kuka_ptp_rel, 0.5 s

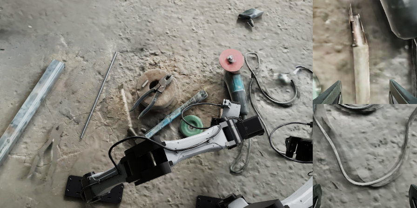R joints -50 82 66 -56 -21 -47, 242 -427 148, 47 1 -88, 0 -100 -1, 98. L joints -62 130 108 -53 -16 -57, 280 -191 51, 37 -9 -92, -6 -100 7, 54. Camera 47 17 1049, 27 4 -96, 15 -99 0

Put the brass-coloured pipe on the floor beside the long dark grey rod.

L: PTP_REL {A1 0.01, A2 0.25, A3 0.48, A4 -0.38, A5 -0.05, A6 0.16}
L: GRIP(54.9)
